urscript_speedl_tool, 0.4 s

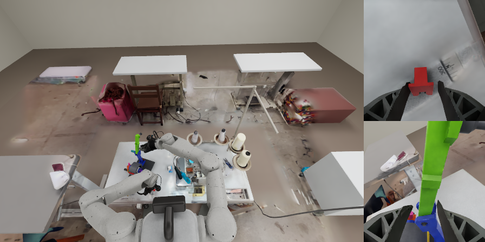R -326 966 589, -87 47 12, 31 36 88, 35. L -249 1199 368, -9 99 5, -46 0 -89, 38. Camera 1216, -2 75 66, 100 2 0

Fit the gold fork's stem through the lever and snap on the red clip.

speedl(in_tool([-0.013, -0.004, -0.001, -0.02, -0.04, -0.01]), a=5) # right
rq_move(142) # right
speedl(in_tool([-0.007, 0.004, -0.060, 0.01, 0.02, -0.02]), a=5) # left
rq_move(133) # left
